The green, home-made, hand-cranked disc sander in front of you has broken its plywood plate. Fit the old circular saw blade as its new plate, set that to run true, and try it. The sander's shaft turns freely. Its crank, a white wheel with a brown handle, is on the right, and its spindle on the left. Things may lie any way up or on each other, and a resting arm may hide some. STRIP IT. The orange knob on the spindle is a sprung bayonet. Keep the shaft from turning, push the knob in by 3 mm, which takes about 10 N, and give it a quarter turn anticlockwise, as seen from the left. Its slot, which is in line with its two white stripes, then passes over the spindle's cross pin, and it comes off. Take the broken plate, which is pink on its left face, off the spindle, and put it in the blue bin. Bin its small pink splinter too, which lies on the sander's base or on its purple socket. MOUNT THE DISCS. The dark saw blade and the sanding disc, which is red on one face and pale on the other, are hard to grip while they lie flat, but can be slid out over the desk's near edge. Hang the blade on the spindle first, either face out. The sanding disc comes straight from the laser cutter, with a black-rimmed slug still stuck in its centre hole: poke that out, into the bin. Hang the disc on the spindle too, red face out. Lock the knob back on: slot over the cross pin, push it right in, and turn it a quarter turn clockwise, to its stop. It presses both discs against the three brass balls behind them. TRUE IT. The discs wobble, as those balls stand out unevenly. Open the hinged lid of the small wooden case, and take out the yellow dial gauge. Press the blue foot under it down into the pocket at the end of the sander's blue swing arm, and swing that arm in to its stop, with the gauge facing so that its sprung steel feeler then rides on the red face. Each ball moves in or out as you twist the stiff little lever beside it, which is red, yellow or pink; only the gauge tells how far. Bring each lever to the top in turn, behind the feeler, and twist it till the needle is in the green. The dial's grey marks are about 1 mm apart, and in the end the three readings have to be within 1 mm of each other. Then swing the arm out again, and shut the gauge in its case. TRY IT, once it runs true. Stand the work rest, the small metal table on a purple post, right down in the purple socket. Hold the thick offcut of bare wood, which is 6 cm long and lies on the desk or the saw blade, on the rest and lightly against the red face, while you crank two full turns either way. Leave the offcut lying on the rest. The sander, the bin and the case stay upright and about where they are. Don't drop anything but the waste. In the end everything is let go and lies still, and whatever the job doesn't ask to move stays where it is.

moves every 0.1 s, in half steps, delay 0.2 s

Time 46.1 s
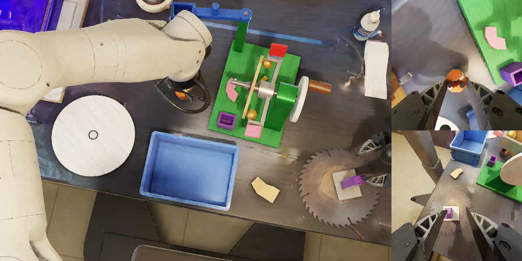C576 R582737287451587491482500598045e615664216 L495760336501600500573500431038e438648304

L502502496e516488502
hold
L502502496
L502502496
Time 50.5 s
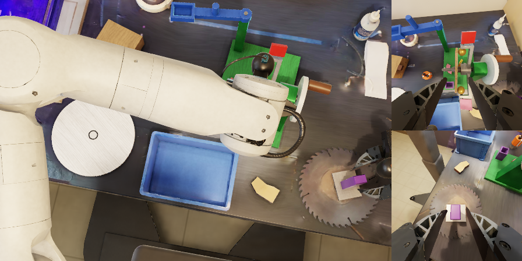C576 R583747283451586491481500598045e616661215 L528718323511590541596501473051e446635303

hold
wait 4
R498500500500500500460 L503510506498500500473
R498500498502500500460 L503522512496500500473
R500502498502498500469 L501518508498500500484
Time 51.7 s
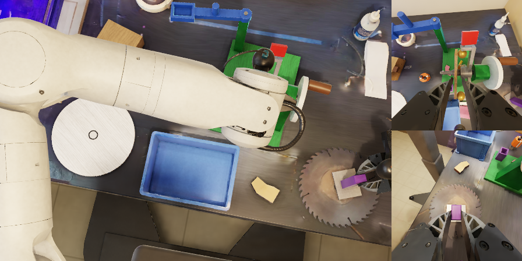C576 R583747283451587492481498598018e616661215 L529722326511591540596500473024e447638304

L500510504e496518502
L500512504
L498510504498500500500
L498510502
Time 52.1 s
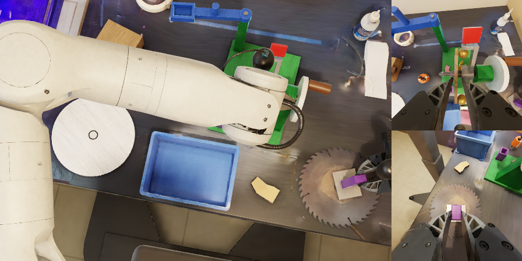C576 R583747283451587492481498598018e616661215 L530725327511591540596500473024e447640304

L498510504
L498512504
L498508502
L500504500
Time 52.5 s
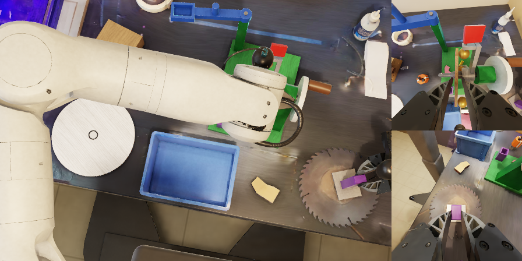C576 R583747283451587492481499598018e616661215 L530726328511591539596500473024e447641304

hold
hold
hold
hold
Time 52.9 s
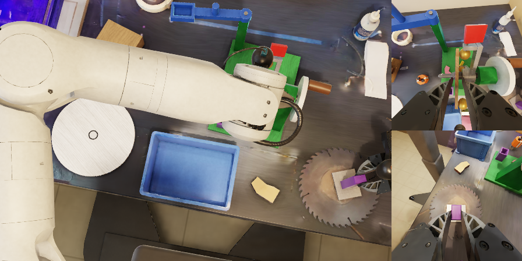C576 R583747283451587492481499598018e616661215 L530727328511591539596500473024e447642304

R498482502 L498502498498500500476
R494464503 L498502500498500500476
R469468515500506500490 L498500500500498500490
R446484520500510500490 L498500502500498500494
R430494521502508502490 L484500506500500500494
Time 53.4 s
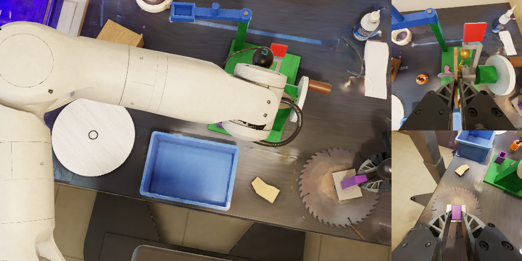C576 R582743283451587491482500598018e616660214 L530727328511592538596500472006e447642304

R430498521502508500490 L467500509500500500494
R453498513 L471500509
R453498513500506502490 L469500509
R442500520500510500490 L463496510
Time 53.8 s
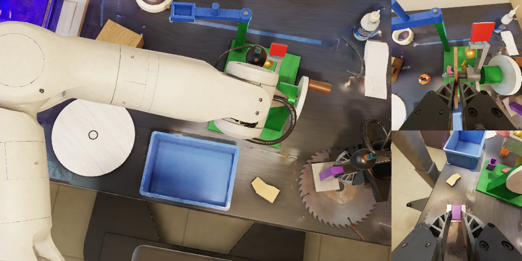C576 R569742287450587495488499599018e616661216 L526727329511592538596500473006e444642304

R451500513 L469498511
R453500513500506500490 L459496510e457506494
R444500520502512500490 L441494510500502500494
R451498511 L453496509
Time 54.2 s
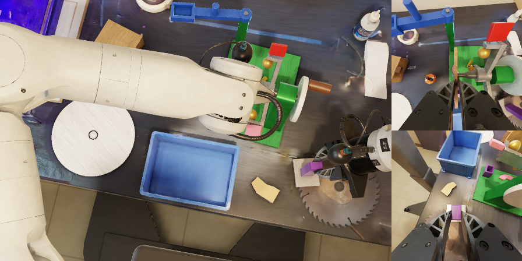C576 R560742290450587497494499600018e615664219 L520727330511592538596500472006e438641303

R468502505500502500490 L461484488496510500494
R473508509498504500490 L454472467492522499494
R469506509500504502490 L451468471492520499494
R484514506 L451468469492522499494
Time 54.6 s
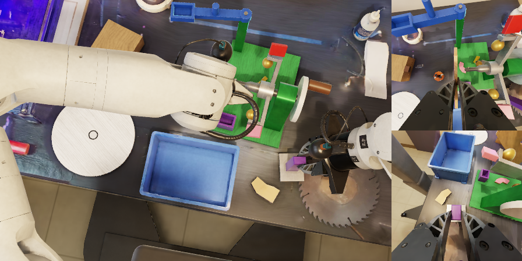C576 R551743292450587500499499600018e615666221 L511726328513593535594499465006e427641301

R494520501 L454466461492528499494e426498461
R500516500 L465474475496518498495e447504471
R500510500 L475478476496518498494
R500510502 L472476465492530501494
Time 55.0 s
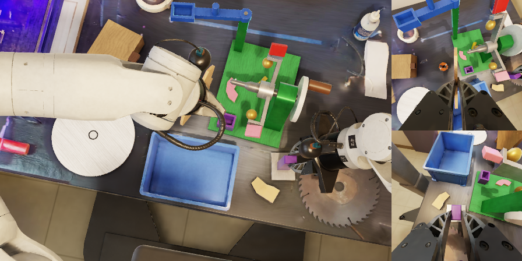C576 R548746293449586501500499600018e614668223 L501720321519595526586497449006e413638294

R500508502 L481474470492534499495
L489480475494532499494
L498488476494532501495
L504492476492534501495
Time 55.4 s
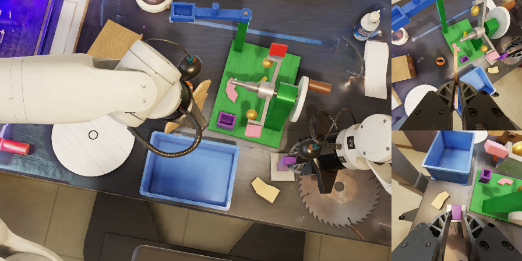C576 R548747293449586501500499600018e614669223 L497716314523596514572493431006e406638290

L510498477492534501495
L512504477492532501495
L509508473490534501495
L504508476490534503495e541414504
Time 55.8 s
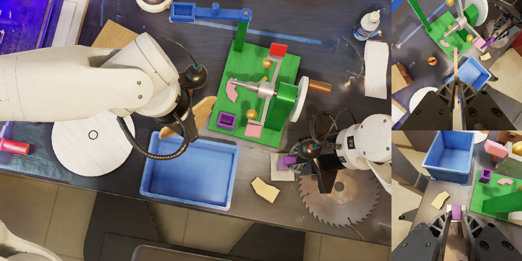C576 R548747293449586501500499600018e614669223 L498715308524597502552489415006e406638289

L496504482494534505495e538426502
L492506481494534505495
L487510471490532503495
L484514465486532503494e519486506
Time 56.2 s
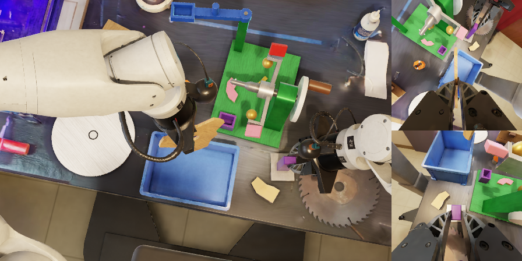C576 R548747293449586501500499600018e614669223 L499718301522597488528482406006e412627291

L480514464486532501495e521482504
L476512466486532501495
L477522470488526501495
L481532474490522501495
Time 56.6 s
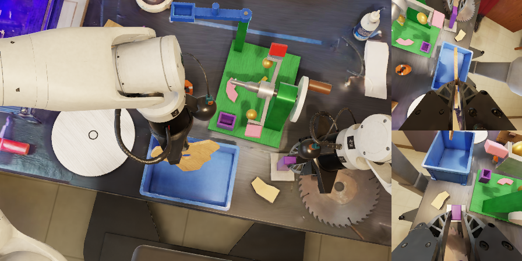C576 R548747293449586501500499600018e614669223 L495720293516595473505472404006e415624292

L486544481494514503495e533488511
L493550493e535490512
L494542499500502502495
L498534498
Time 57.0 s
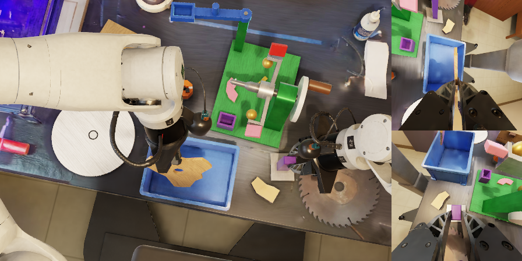C576 R548747293449586501500499600018e614669223 L492727288512593466492466406006e419624294

L500530498
L500524500e519498506
L500520500e521492506
L498514502
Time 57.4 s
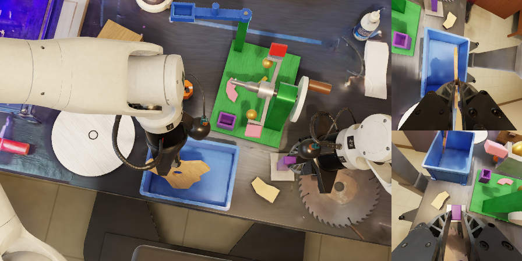C576 R548747293449586501500499600018e614669223 L492734288511593465492466406006e422625295

L500510502
L500510500
L500512500
L500512500e514496503
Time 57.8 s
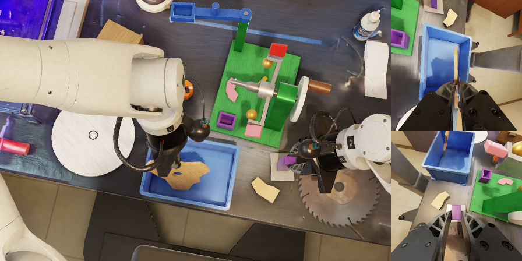C576 R548747293449586501500499600018e614669223 L492737288511593465492466406006e425625296

L500510502e514494503
L500504504
hold
hold
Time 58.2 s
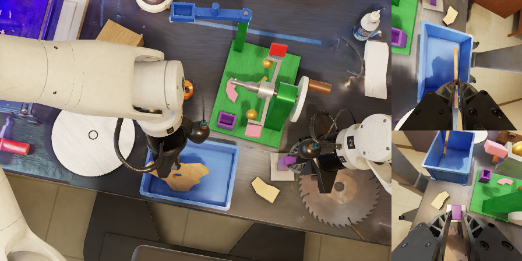C576 R548747293449586501500499600018e614669223 L492739288511593465492466406006e427625297

hold
R500500500500500498515 L500500502500500500529
R500500500500500498515 L500500502500500500529
R524472496500504500511 L498464516502496498520
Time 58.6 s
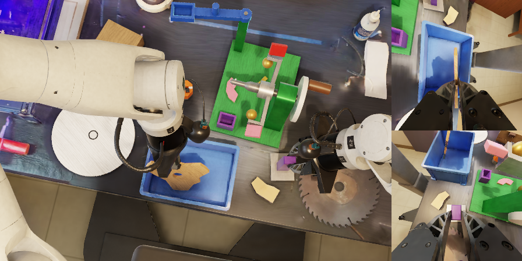C576 R548747293450586501500499600019e614668222 L492739288511593465492466406009e427624297

R546444493502510500500 L493430531504494496500
R554462492506522499500 L500448540511484491500
R543494484506530499500 L508480537517478488500
R537512472502534500500 L511496527515474486500
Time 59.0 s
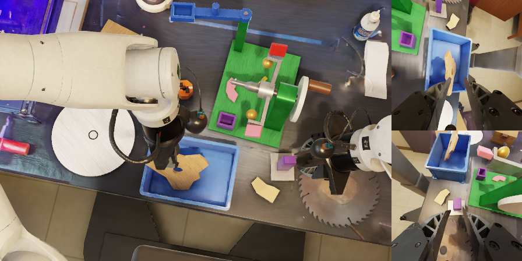C576 R554741293450586506506497600031e615664218 L491732292514594468495468405033e423621294

R531512473502536502500 L513500529517472486500
R528512477504536502500 L515504531516470484500
R522512480502536502500 L517506530514470484500
R516512482502536504500 L520512534514472484500e475524495
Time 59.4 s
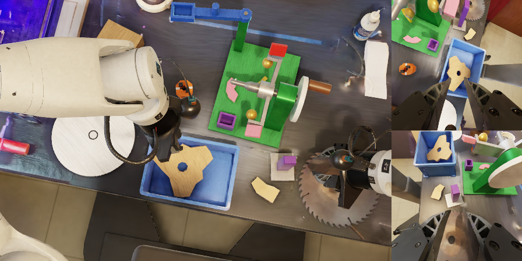C576 R562742290453585523532493594031e616654206 L494731300528595485512481403033e414623290

R514510484502536504500 L524516536516472484500
R511508487503534506500 L524522536515470486500
R507508489503534506500 L526526536513472487500
R505506491503536506500 L530530537515472486500
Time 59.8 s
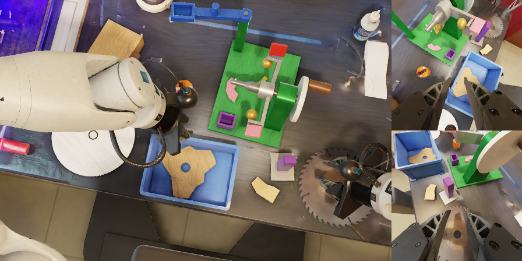C576 R566744288459583538557491581031e615646200 L498733309540591505532491406033e409628289

R501506492503534506500 L532534537514472484500e506556519
R501506494503534506500 L532540533512474485500e512562521
R501506494503536508500 L530544535513472487500
R501506494503536508500 L532544533515472486500
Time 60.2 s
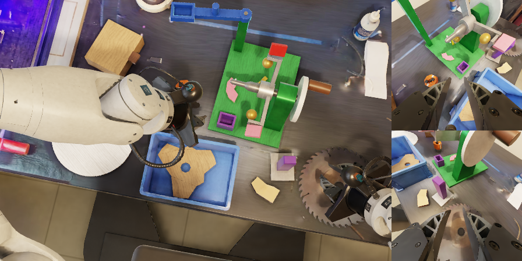C576 R568745288468580551577491563031e614643197 L505739319547584525551498414033e410636293

R501508494503534506500 L535544531515472486500
R501508494503534506500 L533548527513472487500
R501508494503534508500 L533546527513474487500e540580514
R505512493503534508500 L531548525513474487500e541584510
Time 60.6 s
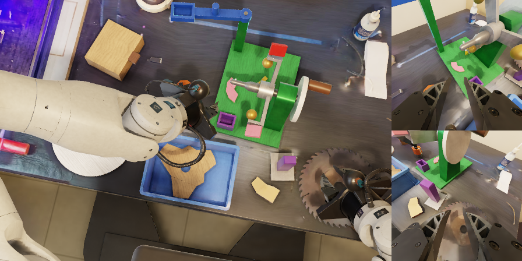C576 R570746288481577561592492538031e614643197 L511746329548574547569501427033e417649297

R509514491503536508500 L531548525512472485500
R513516489503536506500 L519532508505484491500
R517516488505534506500 L509516493
R524520483505534506500
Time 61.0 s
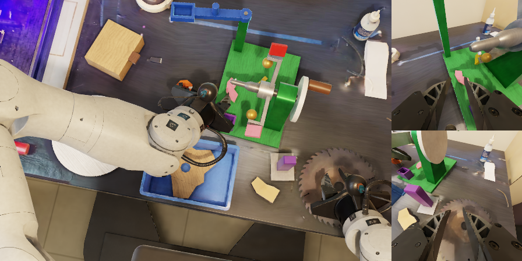C576 R573748288495574567599496512031e615646199 L517754335544564563582500442033e425662300

R530524481503532506500
R519518486502520504500
R509522491500510500500
R506526495500506500500
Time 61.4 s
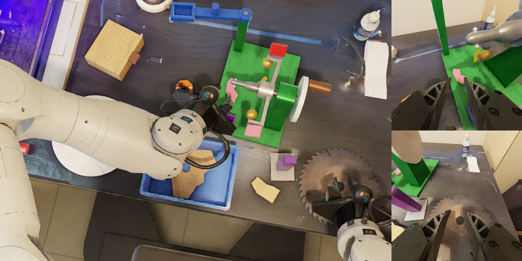C576 R579752285509571570599499488031e615650201 L518755335544564563582500443033e426664300

R504524496
R504520496500504500500
R504516496
R502512498
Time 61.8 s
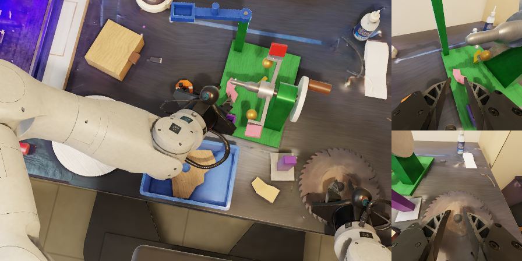C576 R580756285512571569599499483031e616653203 L518755335544564563582500443033e426664300

R502510498500502502500
R500510498
R500512496500502500500
R502510498
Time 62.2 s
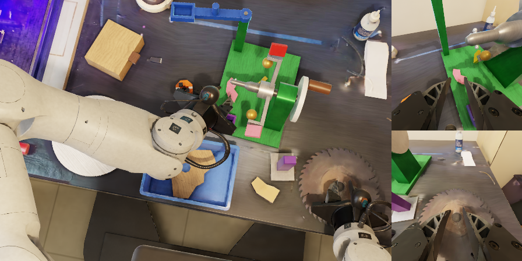C576 R581758284513571570598500481031e616655204 L518755335544564563582500443033e426664300

R500506498
hold
hold
hold
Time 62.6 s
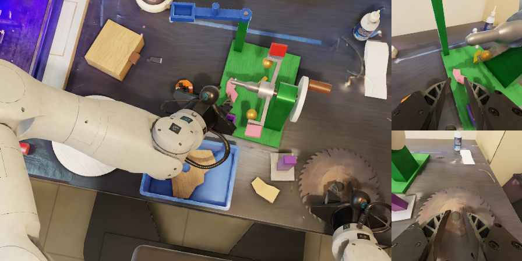C576 R581760284514571569598499481031e616657205 L518755335544564563582500443033e426664300

hold
R500514500500502500494
R500530504500502500494
R502530504
R502518502
R502510500
R502512498
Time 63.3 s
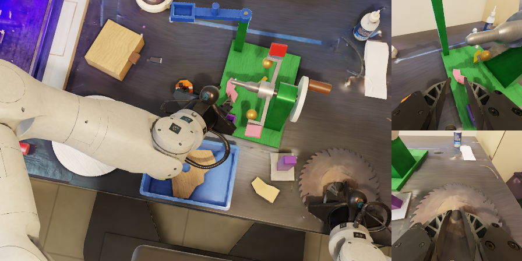C576 R581764285515570570598500480026e616660206 L518755335544564563582500443033e426664300

R498510482
R496510464
R493510452
R493512452
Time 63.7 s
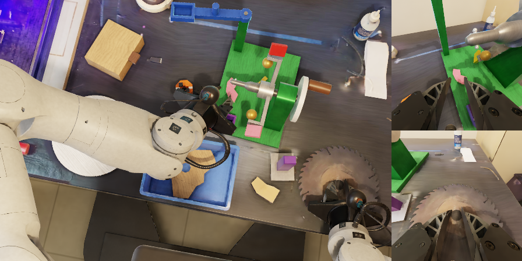C576 R581764285515569571598500480026e615661206 L518755335544564563582500443033e426664300

R493514454
R493514452494500501500
R493516450494500501500
R493516448494500501500
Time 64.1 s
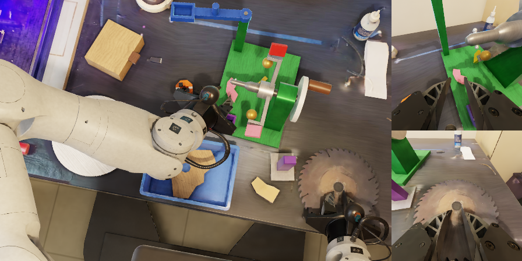C576 R580764279514568572598500480026e615660205 L518755335544564563582500443033e426664300

R494516446492500501500
R494518444492500501500
R496506458492502501500
R499496472490502501500
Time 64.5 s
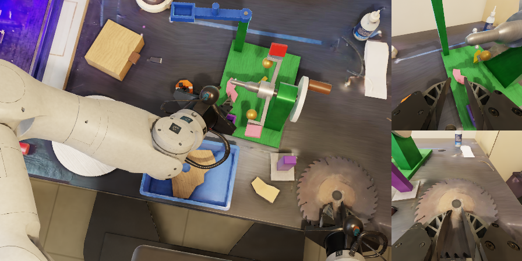C576 R578764273514568572598501481026e615659204 L518755335544564563582500443033e426664300

R500476484494500499500
R502456498
R500470502
R501490506
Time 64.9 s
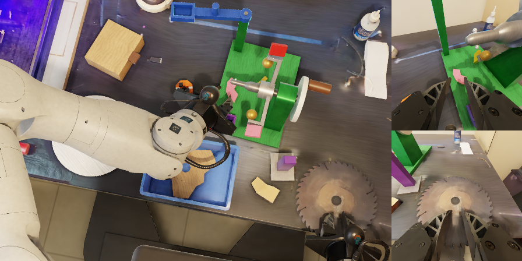C576 R578762268514571569598500480026e616655202 L518755335544564563582500443033e426664300

R501502506
R501504508
R500500500
R500500500
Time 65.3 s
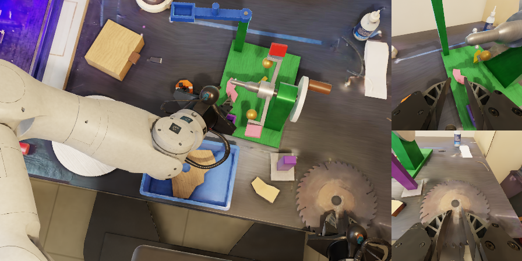C576 R578760268514571569598500480026e616653201 L518755335544564563582500443033e426664300

hold
hold
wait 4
R501506508486500503474 L507508509
R502510516475500507474 L512518519
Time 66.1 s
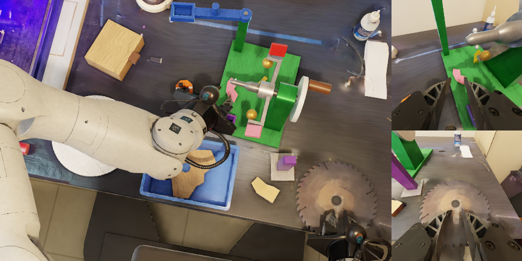C576 R578760268514571569598500480026e616653202 L518755335544564563582500443033e427664300

R502494524486500503489 L511514513
R502494522488500501500 L509514509
R502504516482500504500 L511514511
R500498522486498503500 L509514511
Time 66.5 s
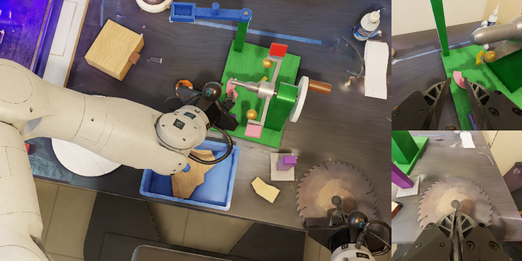C576 R579762270512580558598500480000e616651201 L519757338544564563582500443033e429666300

R502498516492498503500 L507508507
R501500514492500503500 L505506506
R503502510490500501500 L505506506
R501498514492500501500 L506508503
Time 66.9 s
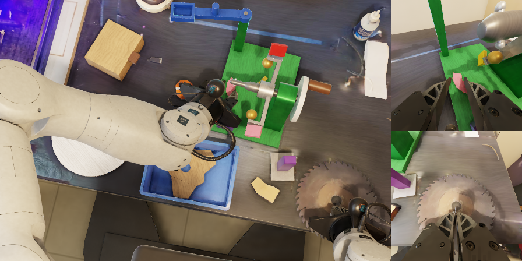C576 R579763272510586549598500480000e616651202 L521760340544564563582500443033e431667300

R503500512492500501500 L506508503
R503500514492500503500 L506508503
R503502512490500503500 L505508506
R501498510 L502504502
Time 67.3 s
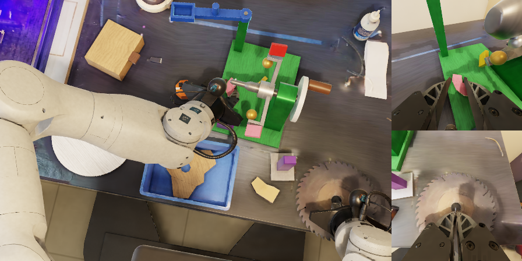C576 R579764273509590542598500480000e616652203 L522761341544564563582500443033e432668300

R501496508
hold
hold
R500504502
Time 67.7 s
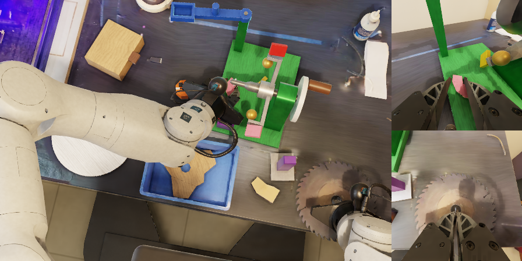C576 R579764274508592539598500480000e616653203 L522762342544564563582500443033e432669300

R500508500
R500508500
R498508498
R500510498
R500508498
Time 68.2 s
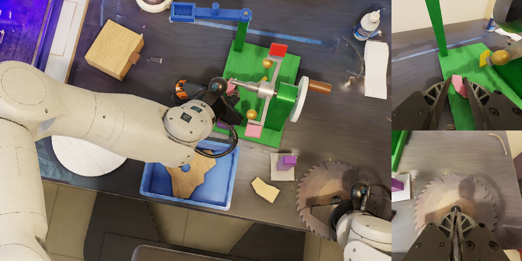C576 R579764275508592540598500480000e616654204 L522762342544564563582500443033e432669300

R500510498
R500500500
R500500500
hold
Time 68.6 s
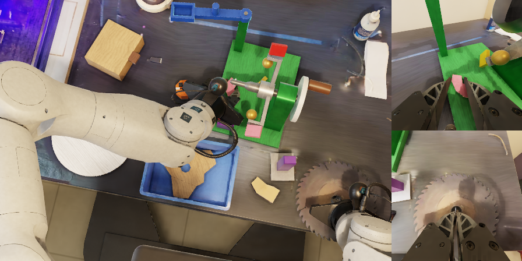C576 R579765275508591540598500480000e616654204 L522762342544564563582500443033e432669300

hold
R500500496
R499502492
R496502482
R495502474
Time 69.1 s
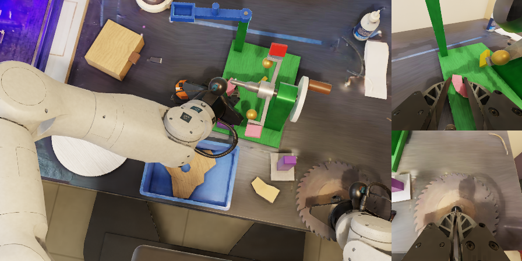C576 R579765275508591540598500480000e616654204 L522762342544564563582500443033e432669300

R493502469
R493502467
R492502465
R493504467
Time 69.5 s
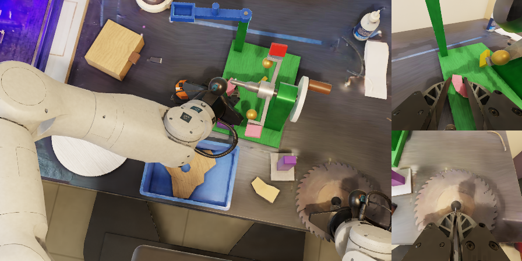C576 R578765271508591540598500480000e616652203 L522762342544564563582500443033e432669300

R494498479
R497494488
R497474494
R497456494
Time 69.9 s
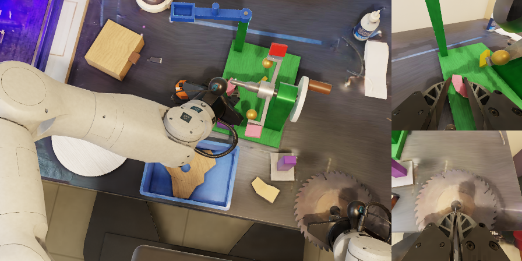C576 R577764266508591540598500480000e615650201 L522762342544564563582500443033e432669300

R498468500
R498490500
hold
hold
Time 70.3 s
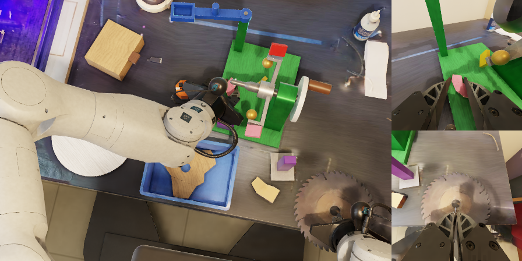C576 R577759265508592539598500480000e615645199 L522762342544564563582500443033e432669300

hold
R493500491507492487526 L500500500500500500467
R486500481511484475526 L500500500500500500467
R470506467507484475517 L500500500500500500480
R473506469507484475500 L500500500500500500480
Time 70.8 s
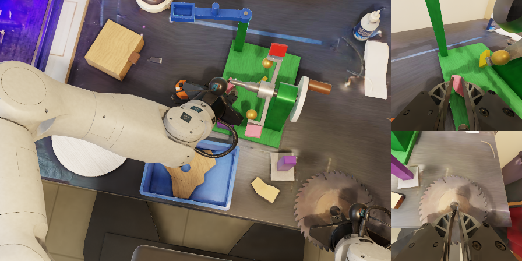C576 R578758265514589544598493484016e615647199 L522762342544564563582500443020e432669300

R473506469509484475500 L500492498500500500480
R474506466509484475500 L498484496
R474508464507484473500 L486470485
R479508468507484473500 L477460472
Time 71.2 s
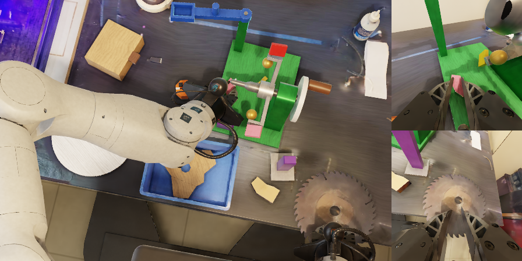C576 R573758261526580554596473494025e615658203 L522761341544564562582499443020e431668300

R479510470507482473500 L470456467500502502490
R481508470507482471500 L466454467498502502490
R483508472506486477500 L457454470494502505490e442470484
R488508477504488481500 L451456471491502507490e437470478
